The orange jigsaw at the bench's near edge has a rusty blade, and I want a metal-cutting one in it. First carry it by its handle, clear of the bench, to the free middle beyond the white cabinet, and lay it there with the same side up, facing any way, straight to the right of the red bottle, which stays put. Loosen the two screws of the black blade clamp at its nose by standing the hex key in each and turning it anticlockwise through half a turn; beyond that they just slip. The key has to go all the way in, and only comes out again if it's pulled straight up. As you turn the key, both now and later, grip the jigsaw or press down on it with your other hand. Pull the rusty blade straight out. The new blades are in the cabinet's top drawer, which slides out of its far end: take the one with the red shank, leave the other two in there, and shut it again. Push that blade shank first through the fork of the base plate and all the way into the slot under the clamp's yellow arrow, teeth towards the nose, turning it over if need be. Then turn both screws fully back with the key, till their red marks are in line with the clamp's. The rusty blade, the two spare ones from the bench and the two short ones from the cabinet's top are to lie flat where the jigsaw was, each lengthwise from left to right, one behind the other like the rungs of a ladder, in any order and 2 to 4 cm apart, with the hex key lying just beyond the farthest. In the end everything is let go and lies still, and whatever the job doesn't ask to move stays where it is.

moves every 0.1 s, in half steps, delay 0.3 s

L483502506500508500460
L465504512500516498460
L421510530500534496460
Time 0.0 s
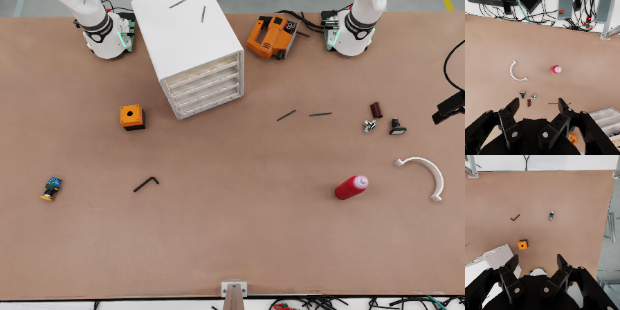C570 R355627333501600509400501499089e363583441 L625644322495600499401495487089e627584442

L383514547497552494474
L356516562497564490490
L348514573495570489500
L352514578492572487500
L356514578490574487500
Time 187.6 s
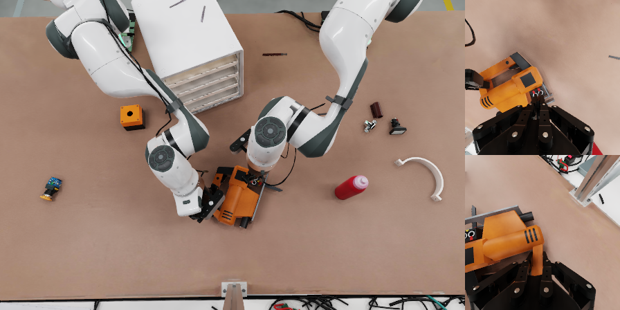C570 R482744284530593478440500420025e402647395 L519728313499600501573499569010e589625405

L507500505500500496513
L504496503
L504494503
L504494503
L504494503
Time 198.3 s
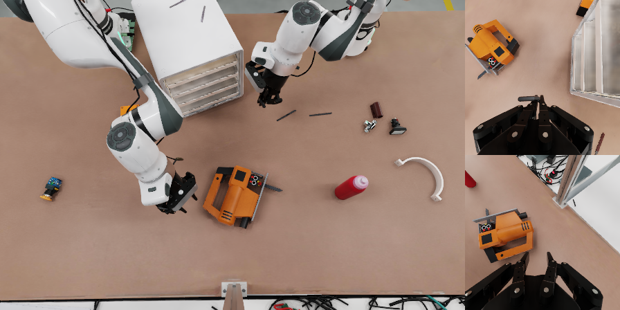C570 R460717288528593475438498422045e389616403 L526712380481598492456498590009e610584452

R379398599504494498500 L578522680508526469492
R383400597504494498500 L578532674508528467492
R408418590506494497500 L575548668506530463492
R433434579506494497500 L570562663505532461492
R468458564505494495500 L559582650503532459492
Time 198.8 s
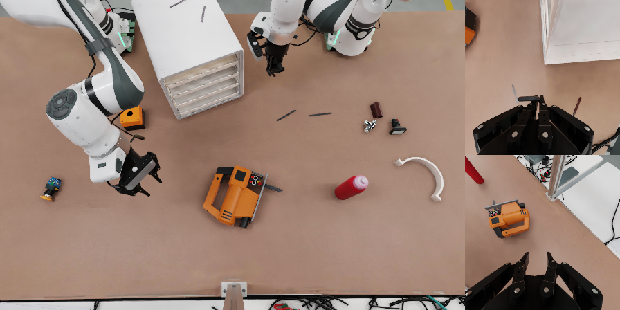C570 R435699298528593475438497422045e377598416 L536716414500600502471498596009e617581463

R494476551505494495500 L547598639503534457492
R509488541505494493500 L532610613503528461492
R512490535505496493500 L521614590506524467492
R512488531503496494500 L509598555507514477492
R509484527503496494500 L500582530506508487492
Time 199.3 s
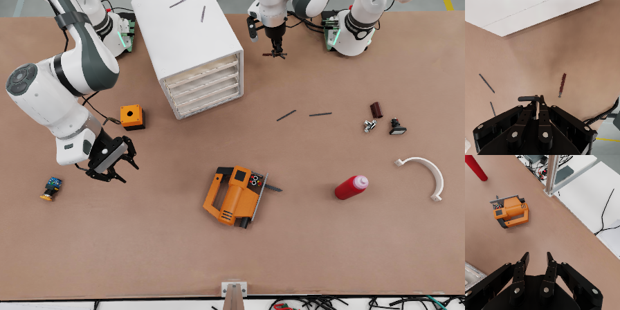C570 R426693304527593475438497421045e372590426 L545729441525597500491502600009e611582464

R507484525502496496500 L496560515505504495492
R502486520 L497544508
R502490514 L500532504
R499496506 L502526502
L504528503
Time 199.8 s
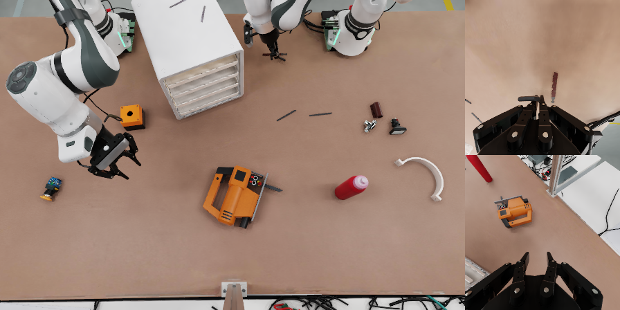C570 R427692307529593477440499420045e372590427 L546744448535594501497500600009e596587455

R500504496 L505534505
R501504494 L505536505
R501504494 L507538507
R503502494 L509532507
R503502494 L511528509
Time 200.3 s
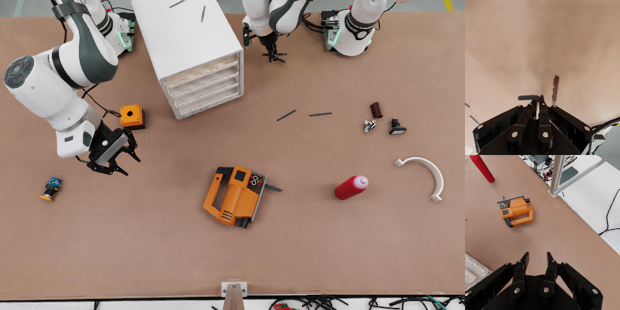C570 R427691308530593477440500420045e372588429 L545746447534594500497501600009e594588453

R503502494 L513524510
R503502494 L513522510
R503502494 L513520510
R503502494 L513518510
R503502494 L513516510
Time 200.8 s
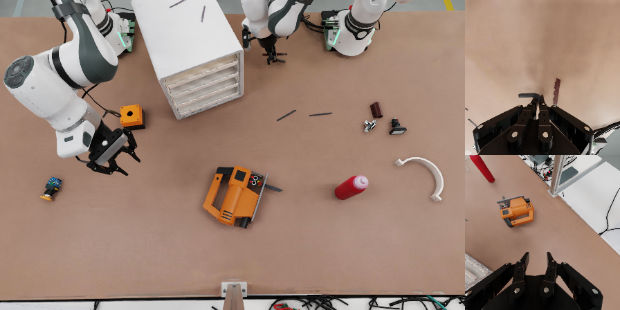C570 R427691308530593477440500420045e372588429 L545748447534594500497501600009e592589452

R503502494 L513512508
R503502494 L511508507
R503502494 L507502505
R503502494 L504498502
R502502496 L500494500
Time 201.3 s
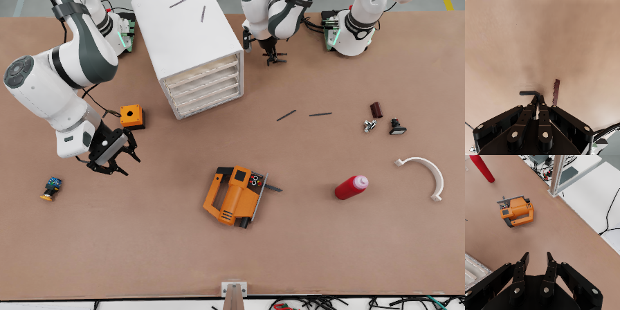C570 R427691308530593477440500420045e372589429 L546750448535594501497499600009e591590451

L500494498
L498494498
L498494498
L498494498
L498494498
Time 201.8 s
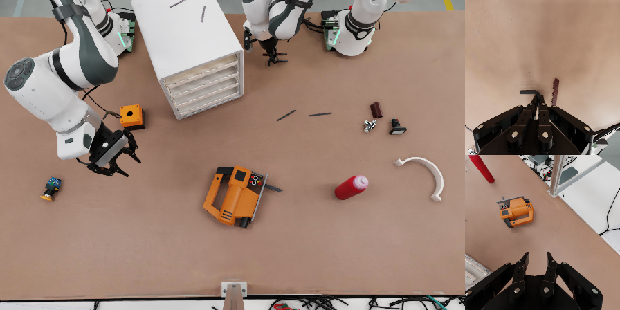C570 R427691307530593477440500420045e372589428 L547751448535594502498499600009e590590451

L498494498
L500494498
L500494498
L500494498498500500515
L500494498498500500515
L500494498498500500515
L500494496498500500506
L500494496
L500496496
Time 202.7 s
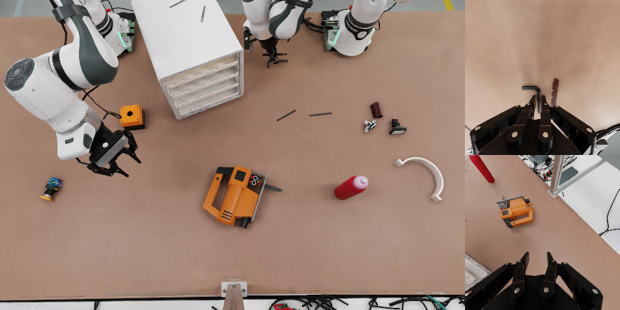C570 R427691307530593477440500420045e372589428 L546751449534594501497499600023e591590451

hold
hold
hold
hold
hold
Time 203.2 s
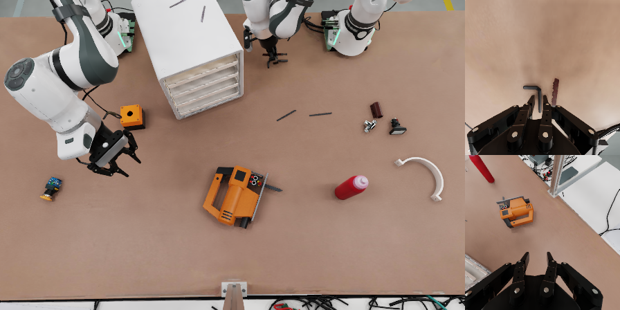C570 R427691307530593477440500420045e372589428 L546750448534594501497500600023e592589452

L502498500
L502494500
L502472500
L502450498
L511426476502492502500
L521410461503484506500
L537412421505474509500
L548420385503466512500
L545438356504462514500
L533456343504460516500
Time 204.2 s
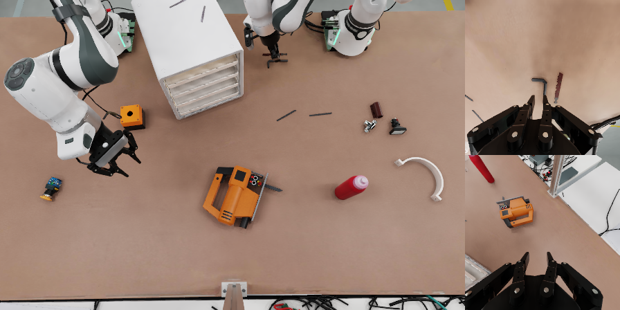C570 R427691307530593477440500420045e372589428 L548739442534594501490502599023e600586455

L517476341506462513500
L499490339506464513500
L482502335505468511500
L473516330505470511500
L471542348505478509500
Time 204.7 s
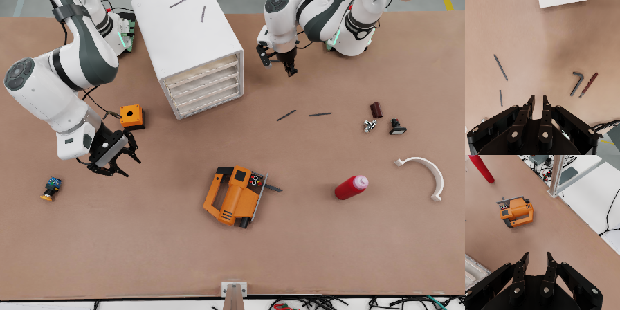C570 R427691307530593477440500420045e372589428 L556729412525597506464504593023e610583455

L472562366507482505500
L473572411506490503500
L475574443506498503500
L478558466
L483540478
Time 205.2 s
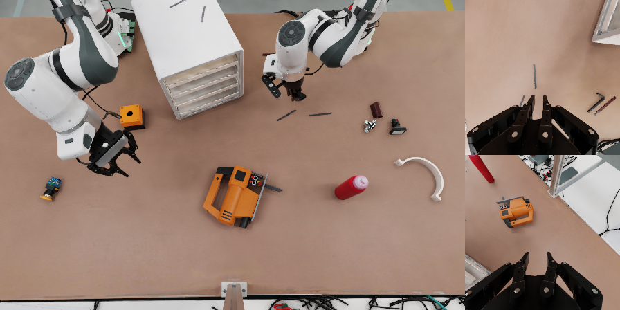C570 R427691307530593477440500420045e372589428 L556731387519598509448502585023e607586445

L487522479
L490514481
L490514481
L490514483
L492516485
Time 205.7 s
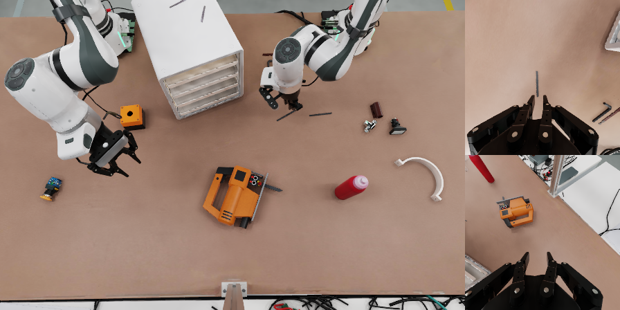C570 R427691307530593477440500420045e372589428 L554736385519598511447501585023e603589438

L495516489
L495512495
L496506498
L494500503
L497496504
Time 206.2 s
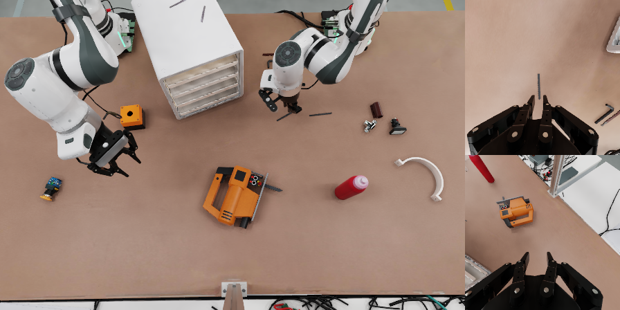C570 R427691307530593477440500420045e372589428 L553738383518598511449500586023e602590437

L498494504
L502494504
L502494502
L504494502
L502494502
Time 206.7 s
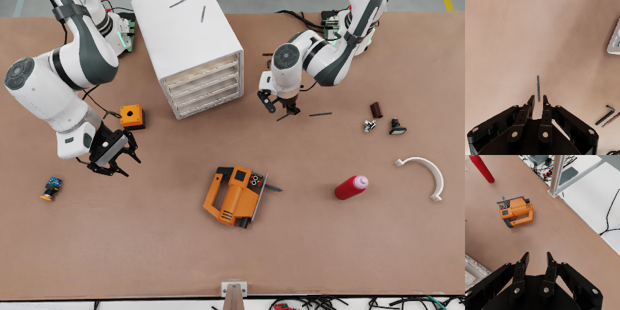C570 R427691308530593477440500420045e372589428 L553739382518598511449500586023e601591435

L502494504
L502494504
L504504503
L506512501
L508532501
L512546499500498500500
L510550499
L510556499
L508554497
L507546495
L507542495
L507538493
L507530493
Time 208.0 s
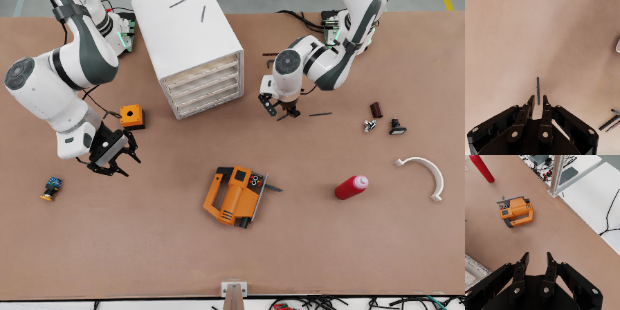C570 R427691308530593477440500420045e372589428 L553745383517598512449498586023e600593433

L505530493
L505530491
L505530491
L505532491
L505530491
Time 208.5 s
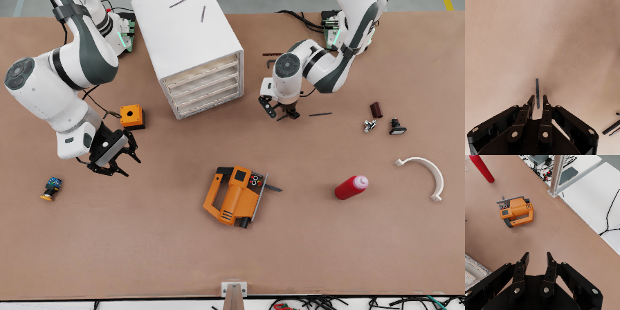C570 R427691308530593477440500420045e372589428 L554748383517598512449498586023e598594431

L505528491
L503524492
L503520492
L503518492
L503518492
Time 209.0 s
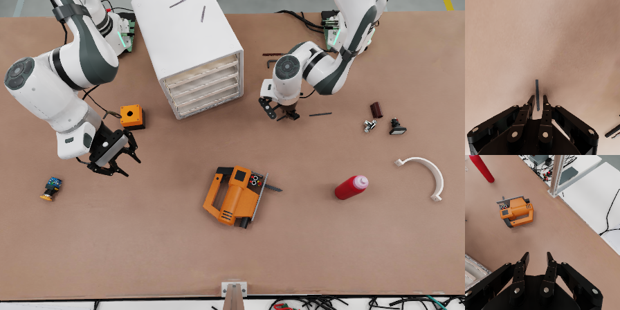C570 R427691308530593477440500420045e372589428 L554750383517598512449498586023e598595430

L501516494
L500514496
L498510498
L498510498
L498510500
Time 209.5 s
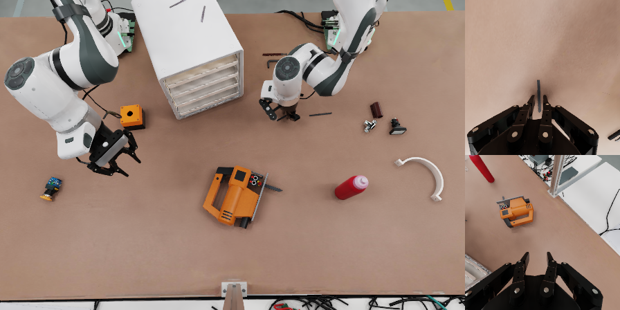C570 R427691308530593477440500420045e372589428 L554751382517598511449499586023e597596429

L498510500
L500510500
L500510500
L500510500
L500510500
L500510500
L500510500
L500508500500498500477
L500508500500498500477
L500506500500498500477
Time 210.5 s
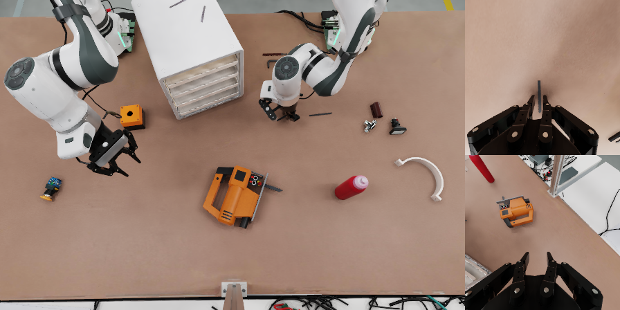C570 R427691308530593477440500420045e372589428 L554751382518598511448500586023e597596429

L502504502502500500493
L502504502502500500494
L502504502502500500494
L502494502502500500494
L502484502
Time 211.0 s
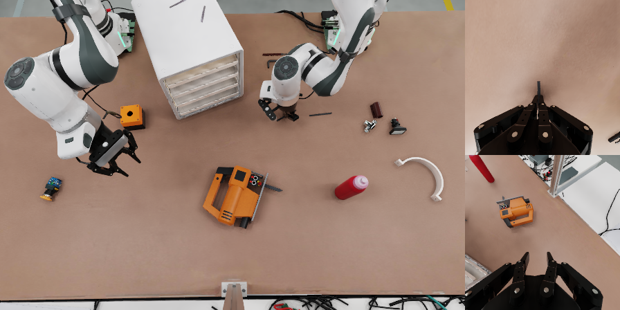C570 R427691308530593477440500420045e372589428 L554751382517598510448500585006e597596430

L502458502
L502432502
L504422502
L505412505
L505424511
L506438515
L506452519
L507462521
L507464523
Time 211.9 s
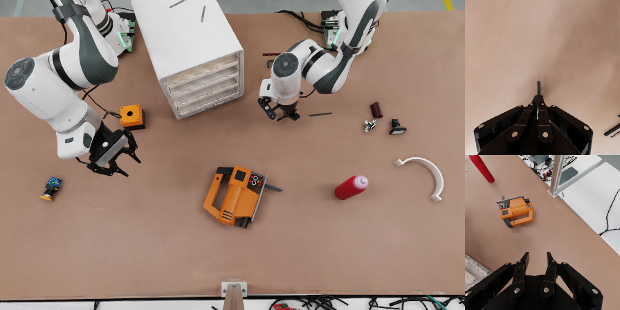C570 R427691308530593477440500420045e372589428 L553744379518598509448502585006e599594432

L504466520
L504470514
L505478507
L504488503
hold
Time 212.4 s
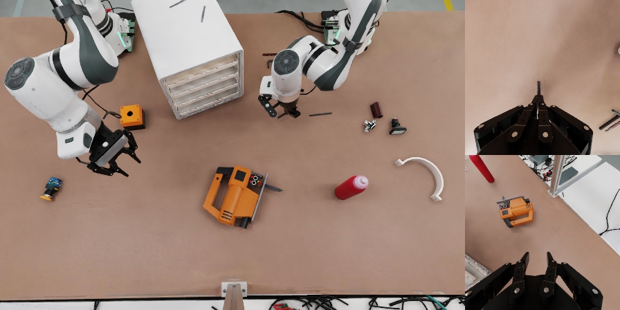C570 R427691308530593477440500420045e372589428 L554741382518598512448500585006e600592434

L500504498
L498508496
L496508497
L496508497
L496508497
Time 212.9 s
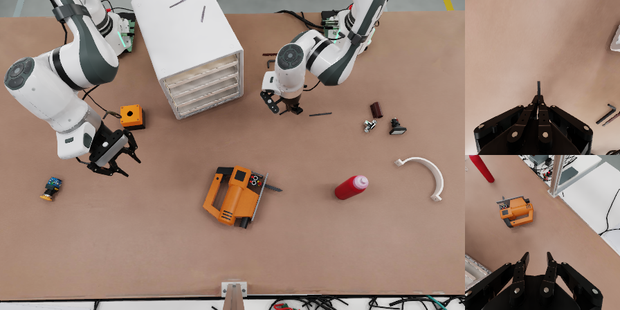C570 R427691308530593477440500420045e372589428 L555739383518598511448499586006e602590436

L496508497
L496508497
L496506497
L495506495
L493502495
L495502495
L495500495
L495498495
L498498496
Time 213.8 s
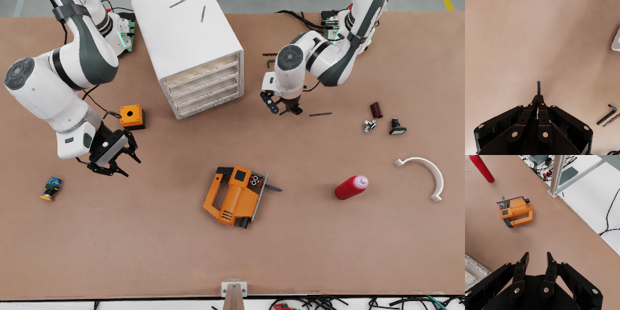C570 R427691308530593477440500420045e372589428 L555740383518598512448499586006e602591436

hold
hold
hold
L500498520500502498494
L497494541500504498494
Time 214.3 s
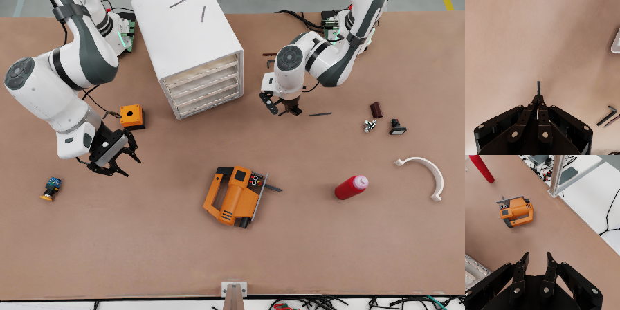C570 R427691308530593477440500420045e372589428 L554740382517598511448499586006e601591436

L493488590500512498494
L492480636500516498494
L497472672498520498494
L501462687494522501494
L509460690492522503494
L517462687492524503494
L520470681492526503494
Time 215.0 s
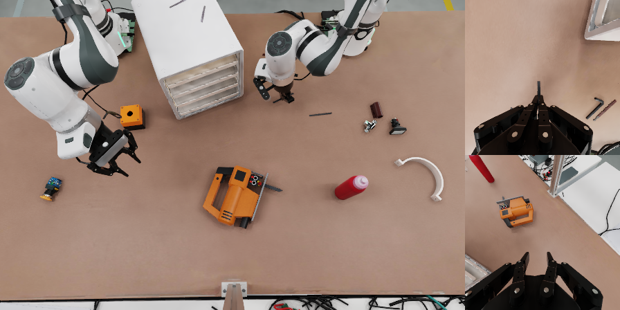C570 R427691308530593477440500420045e372589428 L549740403520597512459497591006e602588443

L519480675492528503494
L515492669492528503494
L508500664492530503494
L501512653492528503494
L495522644492528503494
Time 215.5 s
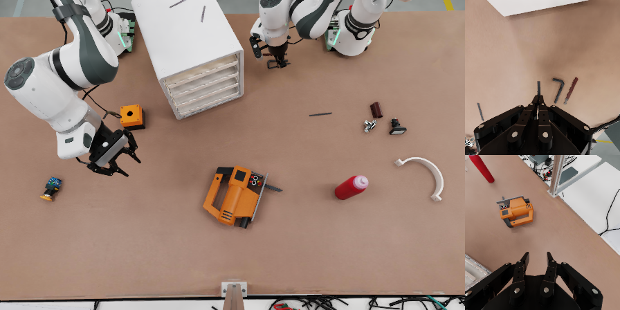C570 R427691308530593477440500420045e372589428 L547737438521597508478497598006e606583458

L497540607494520503494
L499558577496514502494
L504566536496506500494
L508568515
L507552505
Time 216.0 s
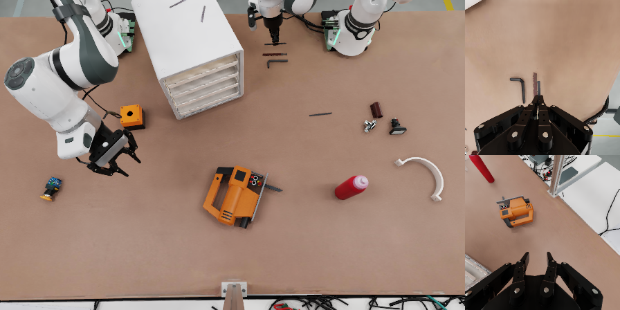C570 R427691308530593477440500420045e372589428 L545740464521598502496499600006e604583464

L504536500
L500518496
L497508494
L499502494
L500500496
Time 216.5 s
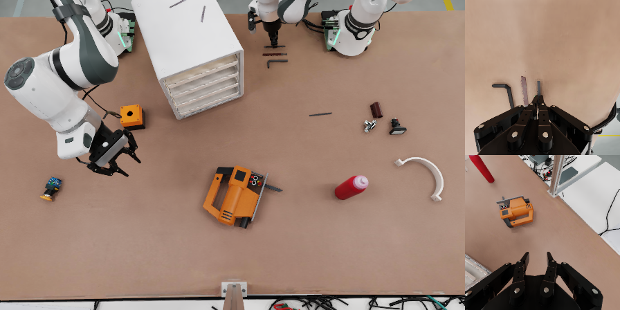C570 R427691308530593477440500420045e372589428 L546749467522598503497498600006e596587459

L502500496
L502500496
hold
hold
hold
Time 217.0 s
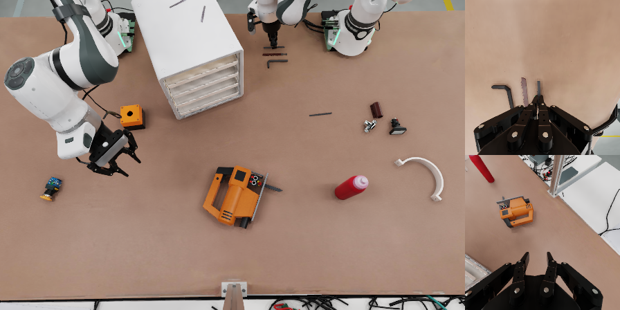C570 R427691308530593477440500420045e372589428 L545750466521598502497499600006e595587458

L504500498
L504500498
L504500498
L504500500
L504500500
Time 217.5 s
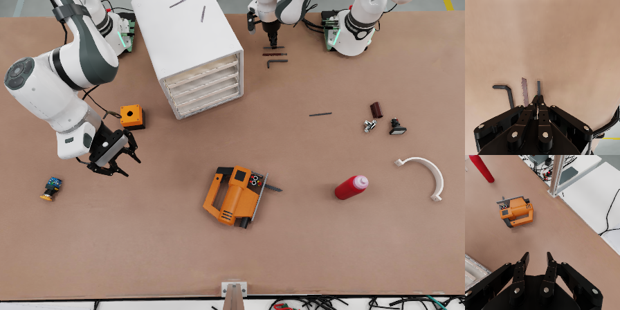C570 R427691308530593477440500420045e372589428 L545750466521598501497500600006e594587459

L504500500
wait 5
L500498500500500500517
L500498500500500500517
L500498500500500500517
L500498500500500500508
